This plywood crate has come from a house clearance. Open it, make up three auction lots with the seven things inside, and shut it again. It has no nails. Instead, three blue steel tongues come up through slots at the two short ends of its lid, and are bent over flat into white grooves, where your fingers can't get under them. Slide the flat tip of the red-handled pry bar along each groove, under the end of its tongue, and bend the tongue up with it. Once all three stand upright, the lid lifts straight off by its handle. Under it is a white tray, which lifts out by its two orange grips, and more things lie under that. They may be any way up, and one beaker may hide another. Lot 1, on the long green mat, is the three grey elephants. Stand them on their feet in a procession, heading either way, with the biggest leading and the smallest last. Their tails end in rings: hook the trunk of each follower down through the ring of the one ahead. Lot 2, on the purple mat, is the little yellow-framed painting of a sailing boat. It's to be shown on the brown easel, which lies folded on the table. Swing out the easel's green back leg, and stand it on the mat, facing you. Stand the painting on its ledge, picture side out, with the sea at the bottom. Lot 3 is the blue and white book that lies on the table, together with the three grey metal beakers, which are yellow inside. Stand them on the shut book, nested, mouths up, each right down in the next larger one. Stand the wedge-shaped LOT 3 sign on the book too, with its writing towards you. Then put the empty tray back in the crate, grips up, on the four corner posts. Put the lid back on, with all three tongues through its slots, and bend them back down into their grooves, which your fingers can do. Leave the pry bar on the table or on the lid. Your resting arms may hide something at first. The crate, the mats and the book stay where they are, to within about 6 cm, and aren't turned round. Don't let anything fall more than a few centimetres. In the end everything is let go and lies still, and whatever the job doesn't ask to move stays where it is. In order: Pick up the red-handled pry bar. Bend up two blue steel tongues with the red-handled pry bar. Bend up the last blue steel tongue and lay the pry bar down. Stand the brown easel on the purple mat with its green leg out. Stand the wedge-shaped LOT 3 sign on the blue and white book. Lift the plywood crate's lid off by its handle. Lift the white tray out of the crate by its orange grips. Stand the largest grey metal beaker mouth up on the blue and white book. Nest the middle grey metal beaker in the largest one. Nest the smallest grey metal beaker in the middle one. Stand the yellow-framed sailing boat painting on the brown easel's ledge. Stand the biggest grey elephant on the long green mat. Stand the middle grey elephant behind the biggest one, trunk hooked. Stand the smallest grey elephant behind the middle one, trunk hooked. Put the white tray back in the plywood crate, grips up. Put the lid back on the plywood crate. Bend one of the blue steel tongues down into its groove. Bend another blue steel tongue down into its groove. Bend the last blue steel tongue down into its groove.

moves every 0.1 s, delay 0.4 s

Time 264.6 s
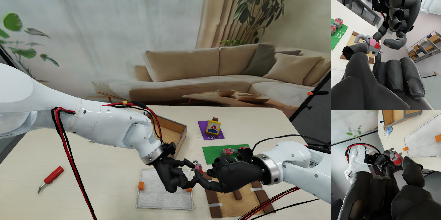C544 R533615303442576530581552526040e624560240 L526622303591534522514525404024e427539301

R496507502
R497505501
R498503500
hold
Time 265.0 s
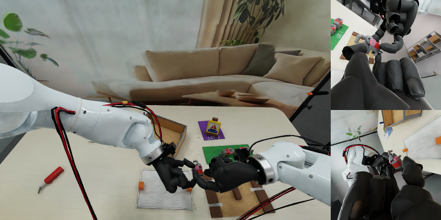C544 R531617304442576530581552527040e623562241 L526622303591534522514525404024e427539301

hold
hold
R500501500499500500463
R500501500499500500463
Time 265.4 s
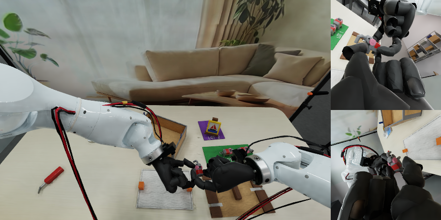C544 R530618304442576530581552527040e623564242 L526622303591534522514525404024e427539301

R500500500500500500491
R500500500500500500492
R500500500500500500492
hold
hold
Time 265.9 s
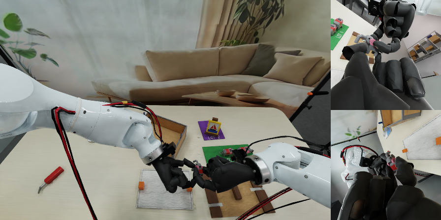C544 R530619305442576530582552526018e623564242 L526622303591534523514525404024e427539301

hold
hold
L500500500500500500520
L500500500500500500520
L500500500500500500510
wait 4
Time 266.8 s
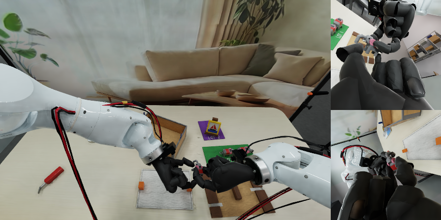C544 R530619305442576530582552526018e623564242 L526622303591534523514525404036e427538301

L486496497499498500500
L471492494498496499500
L467492492498496500500
R504503504498505499490 L477497494495491500500
R507507509497510498490 L485502497492485500500
R511511512495514497490 L488506498491483500500
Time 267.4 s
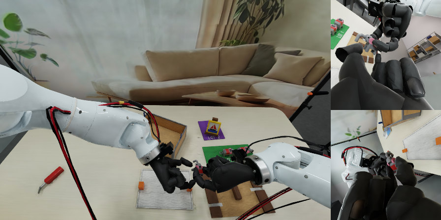C544 R530619305442576530582552526018e623563242 L520621303591533525517524405037e423537299

R512513513494517497490 L489506498491483500500
R512514513493517496490 L490507499490483499500
R511514513493517496490 L491507498490483499500
R512513514494517496490 L491507498491483500500
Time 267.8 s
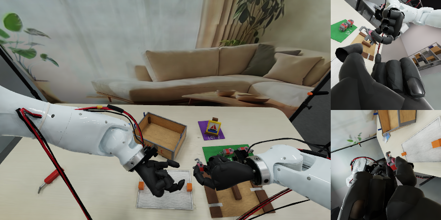C544 R532621308448579534585551513018e624562241 L513620302585536539535515408037e412537295

R512513513494517496490 L491506498491483500500
R511513513494517496490 L491506499491483499500
R511513513494517497490 L491507499491483499500
R511512513494517497490 L491507498491483500500
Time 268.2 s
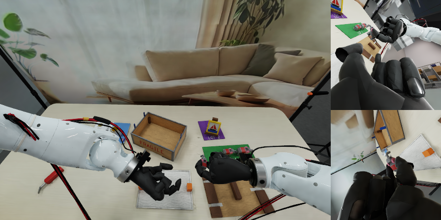C544 R537627315462585538588546485018e624560239 L509623303573541554558503419037e405539291

R511513513494516497490 L492507498491484500500
R509512514494516497490 L492506498490484499500
R509512514494517497490 L491506499490483499500
R508512514494517497490 L491506498491483500500
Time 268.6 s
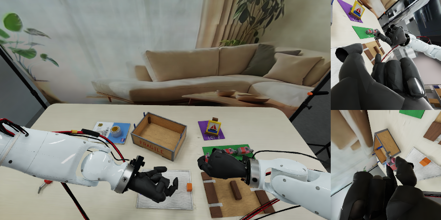C544 R543632321478590538583538459018e624560238 L505625304558548566577494437037e400542288

R508512515494517497490 L492506498491483500500
R508511516494516497490 L493506498491483499500
R508510516495516497490 L493506499491484499500
R510510517495517497490 L493506499491484499500
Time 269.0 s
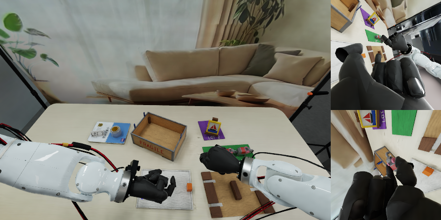C544 R548638327492594533571529436018e624563239 L502628305541557571590486460037e396545285

R509511517494517497490 L493505500492483499500
R509510518495517497490 L493505499491483499500
R509510518495517497490 L493505499491484499500
R510511518494517497490 L493504500492484499500
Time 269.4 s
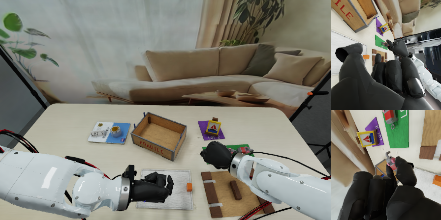C544 R553644333504597525554519418018e621569243 L498630306523566571597482486037e394549283

R510511519495517497490 L493505500491483500500e504507503
R509511519495517497490 L493505499491484499500e505506504
R508511516495515497490 L496503499493486499500
R505507512497510498490 L497503499495490500500
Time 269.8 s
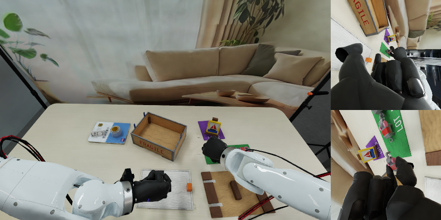C544 R558649340515598513532508405018e617577248 L494633307506575566597481514037e394553282

R503508507499506499490 L501500499498497499500
R502509505500503500490
R501510503499502500490
R501509502e494508499
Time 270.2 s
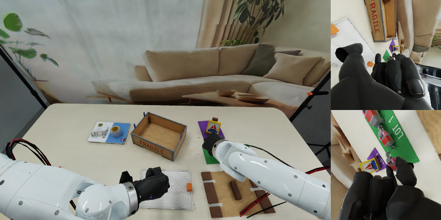C544 R561654345521598503512500401018e611583254 L492635307493581558592483535037e395555283

R500508501500501500490e495508499
R501507501500502500490
R500507502
R500507501499501499490
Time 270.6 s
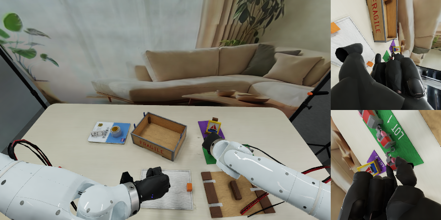C544 R562658347521598502509500400018e609586255 L492635307493582557592483536037e396556283

R500504500
hold
hold
hold
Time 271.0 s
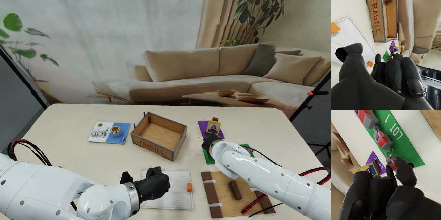C544 R563660347522598501506499400018e607588255 L492635307493582557592483536037e396555283

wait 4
R501502501501500500490
R503504501502500500490
R502506500
R501506499
R500506499
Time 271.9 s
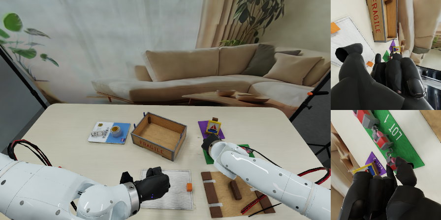C544 R563661348522598501506499400018e607588256 L492635307493582557592483536037e396555283

R499506499
R499508499
R500509499
R500507498
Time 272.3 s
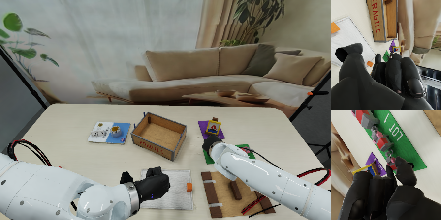C544 R563662348522597502506501400018e606589255 L492635307493582557592483536037e396555283

R500502499
R500502499
R500502499
R500502498
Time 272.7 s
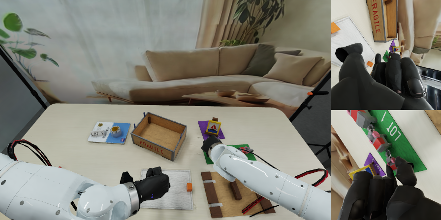C544 R563665348522597502506501400018e606590255 L492635307493582557592483536037e396555283

R500502498
R500502498
R500502498
R500502499
R500502499
R500502498
R500501498
R500501498
R499501498
R500501499500500500528
R500501499500500500528
R500501499500500500515
R500498502
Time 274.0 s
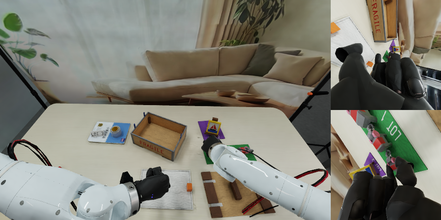C544 R563665348522598502506501400018e606590255 L492635307493582557592483536037e396555283

R500497503
R500498502
R500498502
R500485501 L496503500497493500500
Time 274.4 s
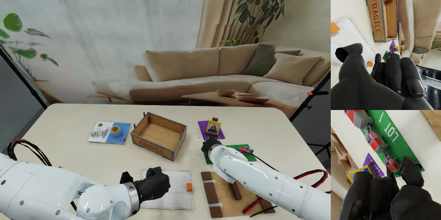C544 R563666347522598502506500400038e606589255 L492635307493582557592483536037e396556283

R500471501 L493507501493486500500
R493468494502500500500 L495508500492486499500
R485472485503500501500 L496507501493487499500
R485482485 L497506501495490500500
R484493481502499501500 L497505501496492500500
R480500476504500501500 L496506501496491499500
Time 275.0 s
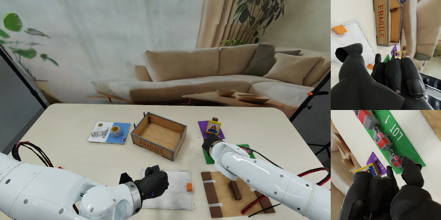C544 R562657347522597503505502400038e608588255 L489637307485586549585486550037e397558284

R474505469503499502500 L496506502496490499500
R481504478 L497505501497493500500
R481503478501499502500 L497504501496494500500
R478501475504500502500 L496506501495491500500
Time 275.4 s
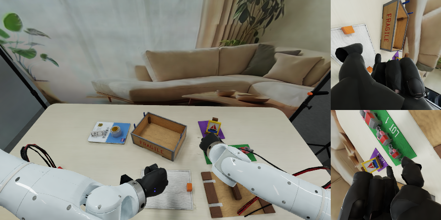C544 R555651340521597509506508400038e609587252 L487639308479589540577489563037e398561284

R472504468503499502500 L496506502496490500500
R480504477 L498504501497494500500
R481504478501499502500 L497504501496493500500
R478502476503500502500 L495505501495491500500
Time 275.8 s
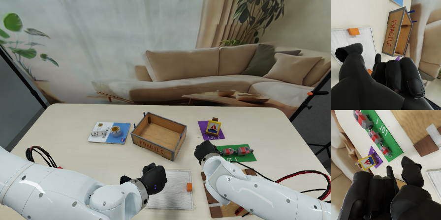C544 R547651331519597514506513401038e608589250 L486641308475591532569493572037e399563285

R473504468502499503500 L496506502495490499500
R480503477 L497504502497493500500
R481504478502499502500 L497504501497493500500
R479502477504500502500 L496506501496492500500
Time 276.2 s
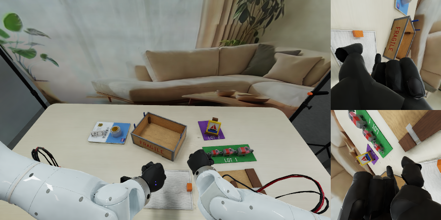C544 R539652322517597518506518402038e606593247 L484643308472593524560498580037e401565285

R478505473 L497505502496492500500
R482503478501499501500 L497504501497493500500
R489502487e493508490 L499503501498496500500
R495503492e497505493 L496506501496492500500
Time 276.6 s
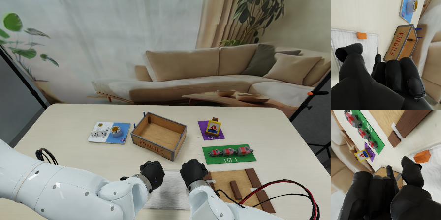C544 R531652314514596524506523403038e603597245 L483645309470594515551502586037e402567285

R499501498 L493508502493486500500
L496506502495491500500
L497504503497492499500
L495506501495490499500e504500503
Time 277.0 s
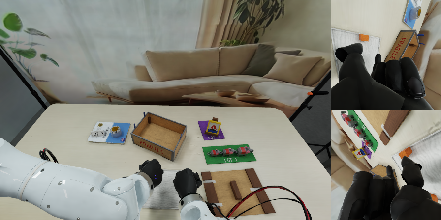C544 R526653308513596525507524403038e600601242 L481647309469595508542506591037e403568286

L495506501495490500500e505500504
L496505503496491500500
L496506502495491500500
L496506502495491500500
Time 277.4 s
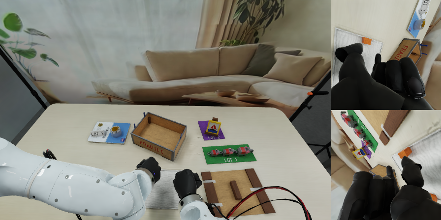C544 R526653308513596525507524403038e600601241 L479649309470595495528514595037e404570286

L497504501497493500500
L498502501499496500500
hold
hold
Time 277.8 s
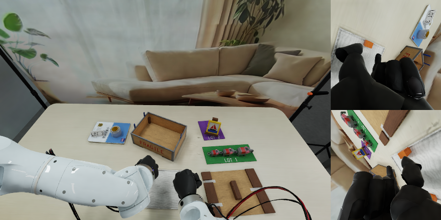C544 R526653308513596525507524403038e600601241 L477651310471595485515520597037e405570286

hold
hold
hold
hold
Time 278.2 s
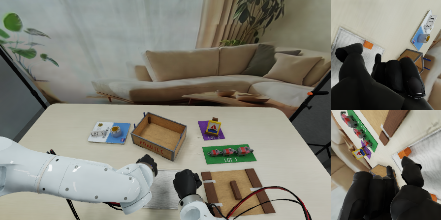C544 R526653308513596525507524403038e599601241 L477652310472594483512521597037e406572286

R501510501 L499512499
R502518501500501501500 L498520499
R502520500 L497522498
R501512500 L498514499
R500510500 L499511500
R499510500 L500511500
R499510499 L499511500
R499507499 L499509500
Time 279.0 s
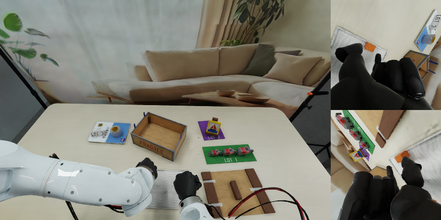C544 R527659308513596525506524403038e599602241 L476659310472594483512521597037e407574285

R499505499 L499506500
R500505499 L500505499
R500506500 L500507500
R499507500e497503493 L500508500
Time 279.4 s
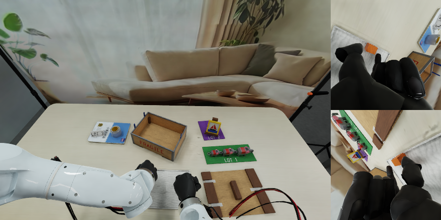C544 R526662309513596525506524403038e598602241 L476663310472594483512521597037e408576285

R499506500e497503492 L499506500
R500503499 L500503500
hold
hold
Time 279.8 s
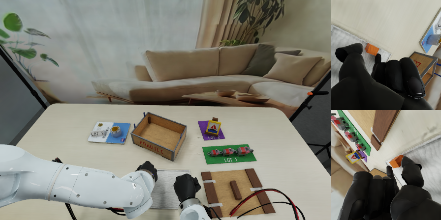C544 R526665309512596525506524403038e597603240 L476665310472594483512521597037e408577285

hold
R500499501500500501469 L500500500500501500470
R500499501500500501469 L500500500500501500470
R500500500500500500488 L500500500500500500491
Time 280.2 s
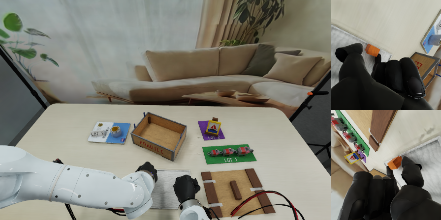C544 R526666308512596525506524403038e597604239 L476666310472594483512521597037e408578285

R500500500500500500488 L500500500500500500491
R501500500500500500488 L499500500500500500491
hold
hold
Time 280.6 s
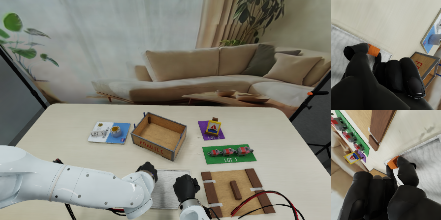C544 R526665308512596524506524403025e597604239 L476666310472595483512521597022e408578285

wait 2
R501489501 L501489501
R502478503 L502478502
R505466508 L505466507
R508460511 L507460510
R508458515 L508458514
R507458518 L507459517
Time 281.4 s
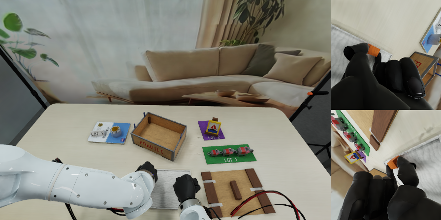C544 R526661308512596524506523403025e598602239 L476662310472594483512521597022e408575285

R506459521 L505460521
R505460524 L504461523
R501471528 L501471529500501500490e499479506
R499481531502503500490 L498482535501503500490e499483505
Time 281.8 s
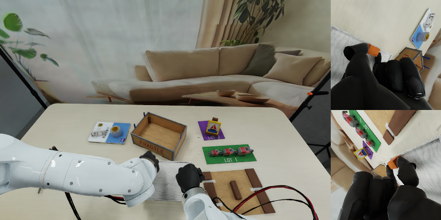C544 R529646313511597524506523403025e602599242 L479646315472594483512522597022e407568288

R498489525501503500490 L497489530
R496493525500503500490 L496494529500501500490
R496495529500504499490 L495496534500503500490
R496496527501504500490 L495496533
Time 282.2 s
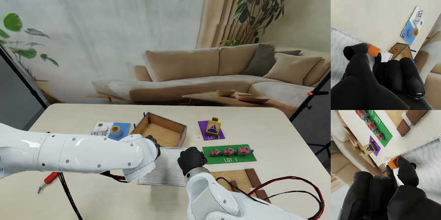C544 R530634323512596524505524403025e602597248 L480635326471594484515521597022e407562290

R495497526501504500490e482508512 L495496532500502500490
R495497529500504500490 L495497535500503500490
R496496526500504500490 L495496533501502500490
R495497523501506500490 L495497532501504500490
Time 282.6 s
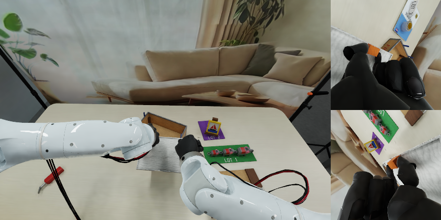C544 R528632333513596523501524403025e596599254 L478633338470594485519521596022e407559291

R493498523500508500490 L493499535500506500490e506490505
R493498520500507500490 L494499531500505500490e506490505
R492498519501508500490 L494498532501506500490
R491499519500509500490 L493500535500508500490
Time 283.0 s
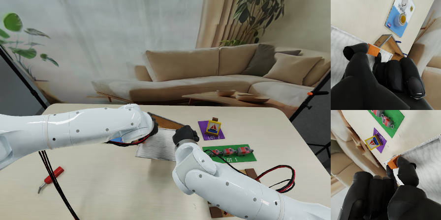C544 R526632342514596523495524403025e589602260 L477633350469594487525521594022e409558292

R492499515500507500490 L494500527500506500490
R493499515501507500490 L494499526501505500490
R492499515500507500490 L495500528500506500490
R492499515500507499490 L494499527500505501490
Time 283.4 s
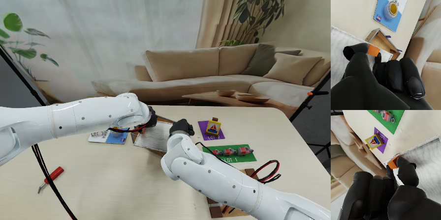C544 R523632349517596521485524404025e581603265 L475633362469594489534521592022e411556294

R496498509500504499490e482503502 L496499517
R496499507500503500490e485504499 L496499514501502500490
R495501507500504501490 L496500515501504500490
R495500507500504500490 L496500514
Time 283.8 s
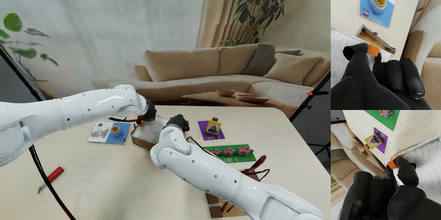C544 R520632356519596519474524406025e571604270 L474633373468594493544522587022e415555296

R497499506 L497499512500502501490
R497499506500502500490 L497499511
R497499505500502500490 L497499510501501500490
R497499505500502500490e488503498 L497499509501501500490
